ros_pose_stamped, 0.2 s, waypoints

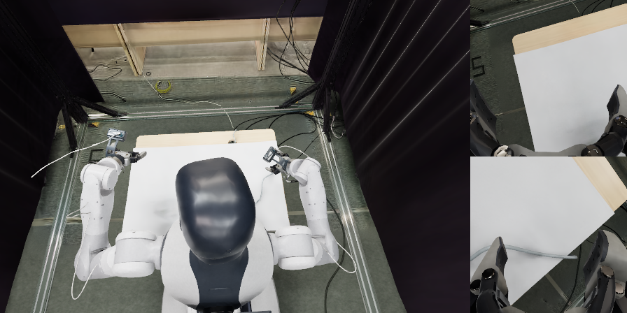R 470 -260 125, 59 48 -66, 76 -61 23, 88. L 460 361 305, 80 -17 -58, -24 -97 -4, 126. Camera -166 -39 1319, 49 -3 -87, -5 -100 1
right_pose: {position: {x: 0.4700, y: -0.2604, z: 0.1250}, orientation: {x: -0.799, y: -0.434, z: -0.408, w: 0.076}}
right_gripper: {position: 0.0880}
left_pose: {position: {x: 0.4600, y: 0.3607, z: 0.3053}, orientation: {x: 0.881, y: -0.114, z: 0.458, w: 0.038}}
left_gripper: {position: 0.1262}

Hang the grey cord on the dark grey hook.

right_pose: {position: {x: 0.4734, y: -0.2662, z: 0.1189}, orientation: {x: -0.765, y: -0.507, z: -0.391, w: 0.073}}
right_gripper: {position: 0.0774}
